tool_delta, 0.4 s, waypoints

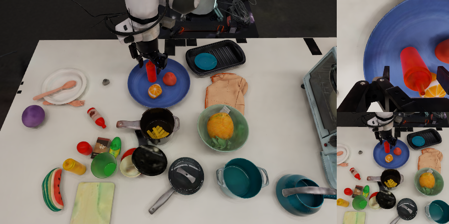R -69 585 489, 0 100 0, 91 0 -43, 70. Camera 661, 0 89 45, 100 0 0

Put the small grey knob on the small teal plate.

R482465418500501499480
